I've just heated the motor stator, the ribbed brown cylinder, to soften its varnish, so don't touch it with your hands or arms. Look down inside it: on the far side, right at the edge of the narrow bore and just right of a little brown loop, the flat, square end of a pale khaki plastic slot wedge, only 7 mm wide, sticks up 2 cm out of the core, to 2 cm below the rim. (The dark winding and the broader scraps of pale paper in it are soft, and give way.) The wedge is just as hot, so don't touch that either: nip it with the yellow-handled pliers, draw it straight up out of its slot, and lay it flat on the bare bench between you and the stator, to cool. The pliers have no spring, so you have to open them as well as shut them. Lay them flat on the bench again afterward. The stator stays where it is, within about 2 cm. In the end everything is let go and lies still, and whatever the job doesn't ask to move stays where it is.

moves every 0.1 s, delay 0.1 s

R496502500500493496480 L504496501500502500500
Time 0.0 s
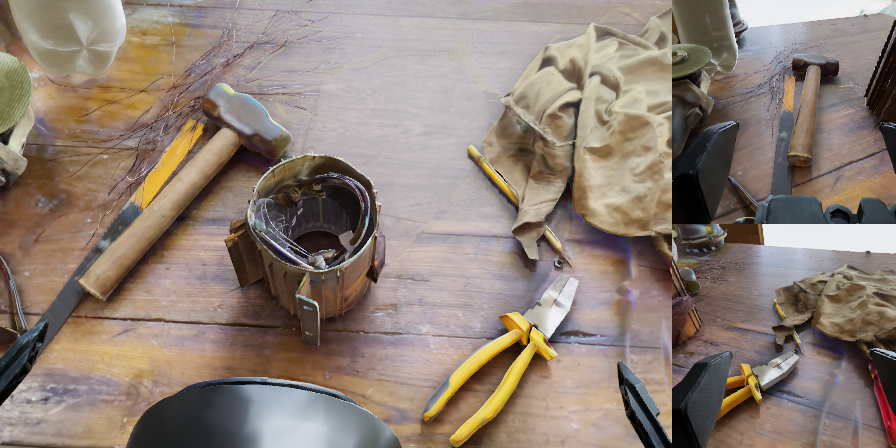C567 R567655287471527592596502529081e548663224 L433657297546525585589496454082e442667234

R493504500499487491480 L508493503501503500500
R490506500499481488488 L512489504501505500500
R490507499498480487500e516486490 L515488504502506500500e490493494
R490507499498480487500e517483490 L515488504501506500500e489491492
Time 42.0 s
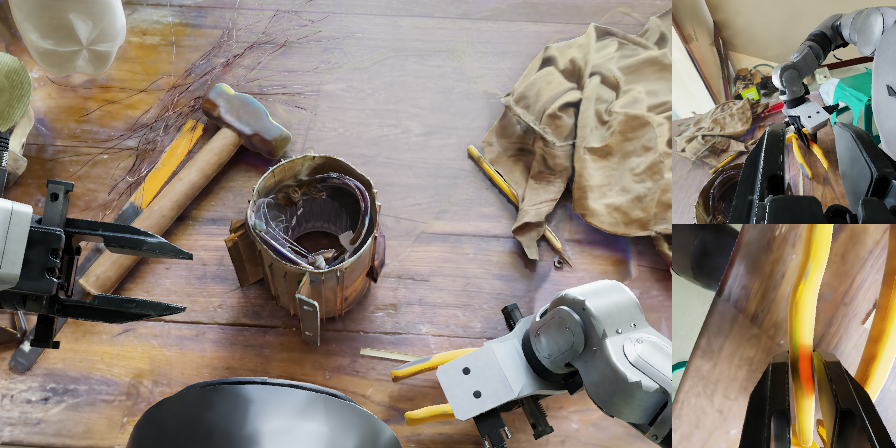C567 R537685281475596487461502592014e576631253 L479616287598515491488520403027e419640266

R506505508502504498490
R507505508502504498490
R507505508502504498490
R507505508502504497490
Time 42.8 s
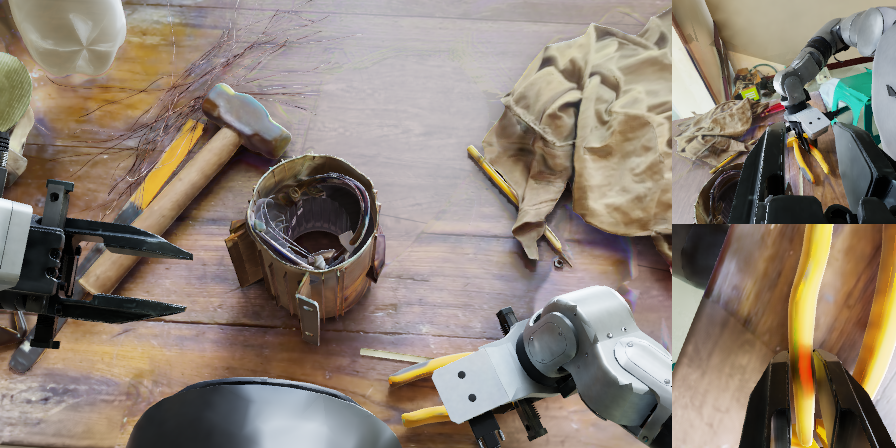C567 R536689282475596488460501592014e576633253 L479616287598515491488520403027e419640266

R508501506501504497490
R508501506500504497490
R508501506500504497490
R508501505500504497490
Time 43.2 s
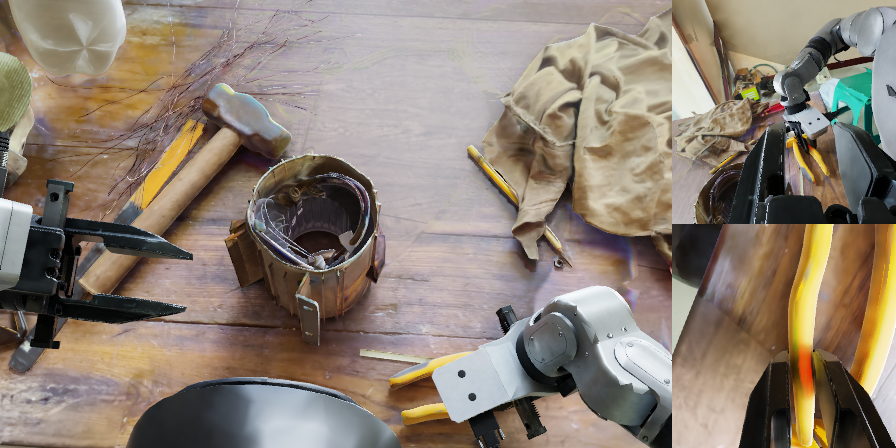C567 R536689283475596489460500592014e576633253 L479616287598515491488520403027e419640266

R507501504500504498490
R507501504501504498490
R506500504501503498490
R504500502
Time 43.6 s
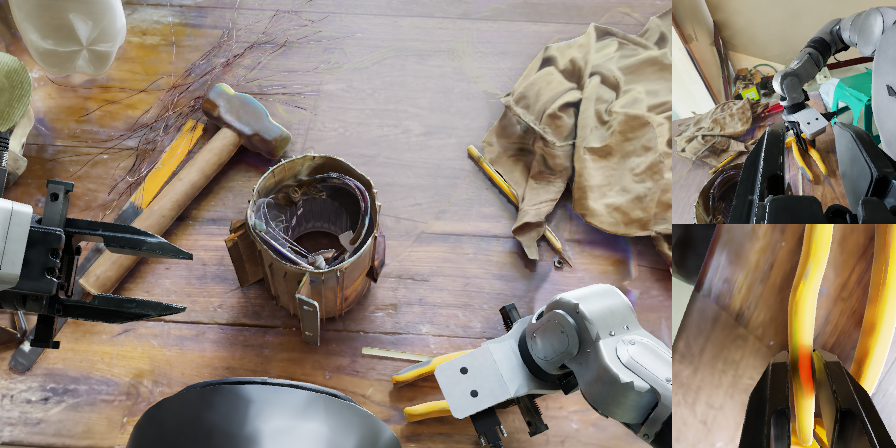C567 R537689283475596490462500592014e576633253 L479616287598515491488520403027e419640266

R503500502
R502500502
hold
hold
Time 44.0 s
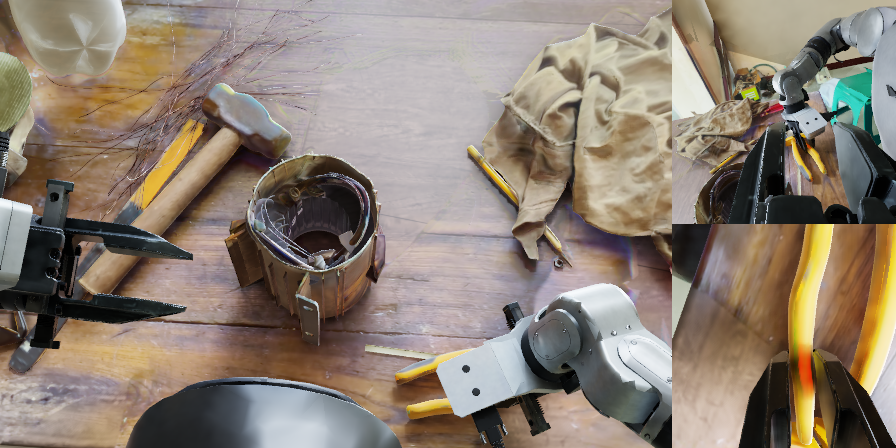C567 R538689283476597490463500593014e576632253 L479616287598515491488520403027e419640266

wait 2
R500494500500500501490 L502501500500499501500
R500488500500500503490 L505502500
R498482499500499505490 L507504500501499502500
R491480498500496508490 L508504499
R490479498500496509490 L508503499501500501500
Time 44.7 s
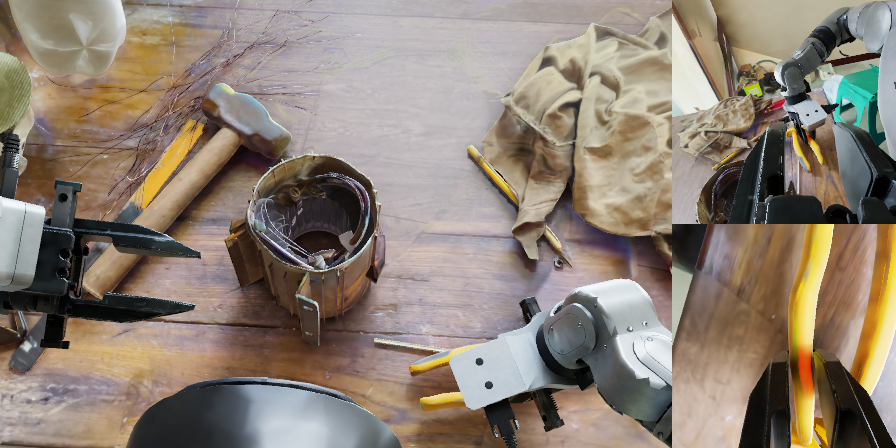C567 R541686284477597491466500594014e576630252 L481617288598517493490520403027e419640266

R487480498500495512490 L509503499501500501500
R486479498501495516490 L511503499502500502500
R485479500502495518490 L512504499
R487483501502496514490 L509503499501500501500
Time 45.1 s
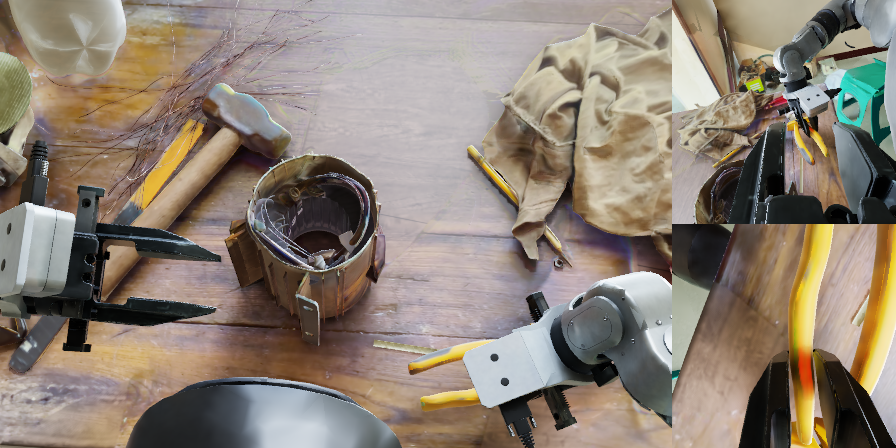C567 R540681283468594490464498593014e577626250 L484619288598520495490521403027e419640267

R485482502503496516490 L510504499501499501500
R485481501503495519490 L512504499502499502500
R486482500503495519490 L512504499502500502500
R484480503504496520490 L513505499502500502500
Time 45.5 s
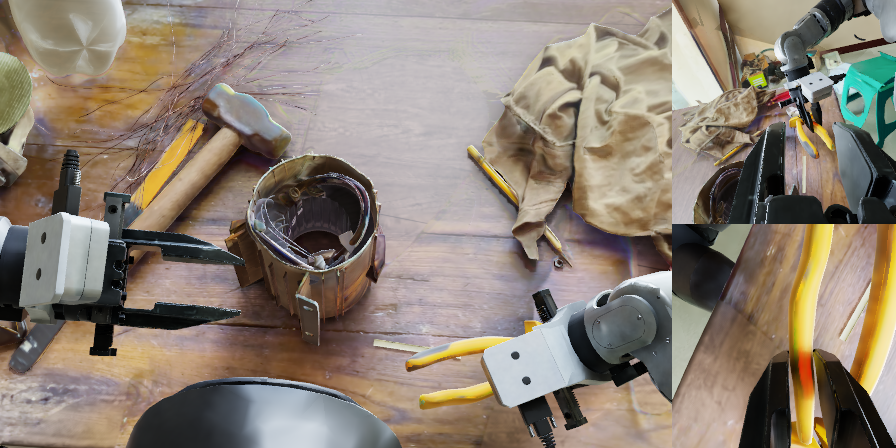C567 R538677283455589490462491592014e577624248 L487621288597522497491523403027e420639268

R484479502504496521490 L514505500502499502500
R485480502504496519490 L512504499
R484479501505496520490 L513505499501500502500
R485479501505497521490 L514505499501499502500
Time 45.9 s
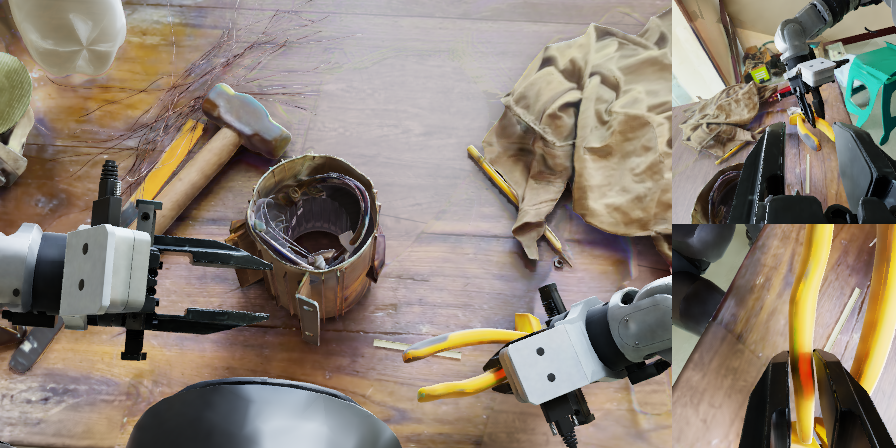C567 R535673284440580492463482591014e577625246 L492623288597526499492524403027e420637269

R485480501505497520490 L512505499
R486480502505497521490 L512505499501499502500
R486480502505497522490 L514505500502499502500
R488481501505498520490 L512504500
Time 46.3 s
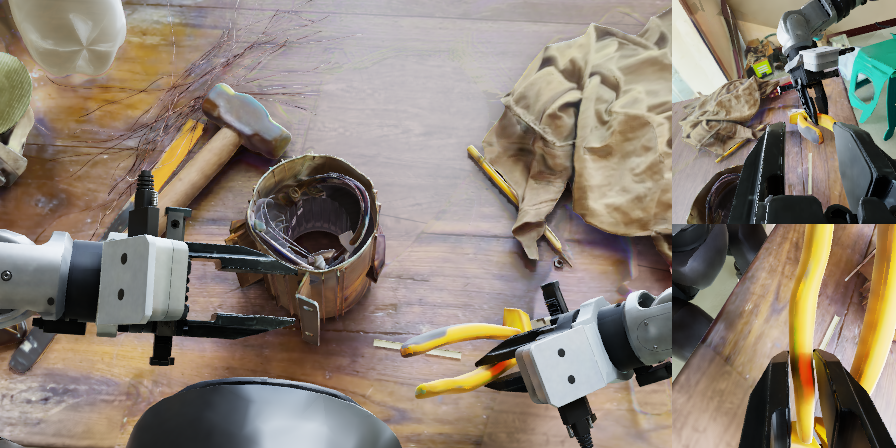C567 R533669284427568493466473590014e577628245 L496625288596529501493526404027e420635271

R489481501505499520490 L513505500501500502500
R488481501505499521490 L513505500501499502500
R488481502505499520490 L512504499
R490482502505499520490 L512506500500499501500
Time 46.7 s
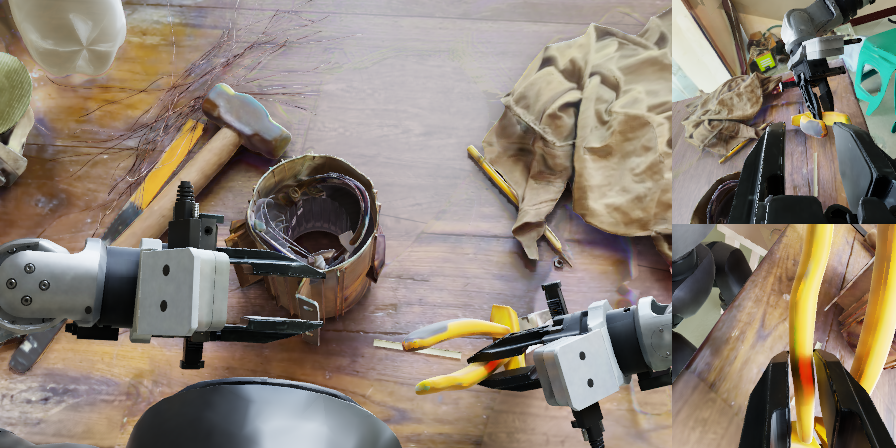C567 R530666284416554495472464589014e576633245 L500627288595532503493529405027e421632274

R490482501505499521490 L514506501501499502500
R490483501505499520490 L513505500
R491483501505499520490 L513506500499499502500
R492482501505500522490 L513507500499498502500
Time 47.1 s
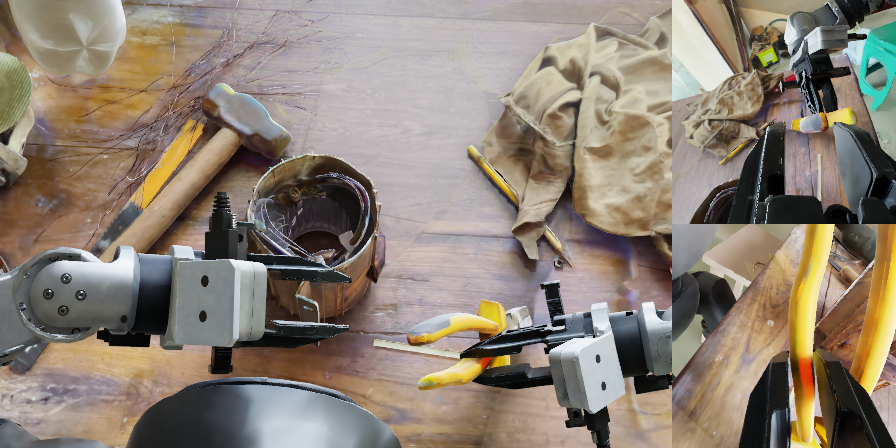C567 R528664284408538495478458588014e575638245 L504629288594534505494531405027e423630278

R492483502505500520490e496510504 L512506500
R493483502505500520490e496508505 L512508500500499503500
R493483501505500521490 L513507501501498503500
R493483502504501521490 L512506500501499503500
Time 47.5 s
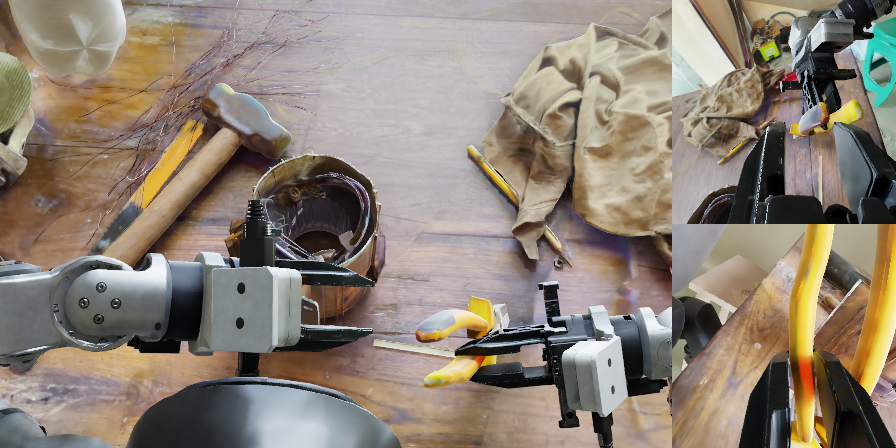C567 R526661284402521496486452587014e574642246 L509631288593537508495532406027e426628283

R494483502504501520490 L512508500500499503500
R494483502505501521490 L513508501500498503500
R494484502505501519490 L512506501
R495484502505501520490e494509507 L512506502501498502500
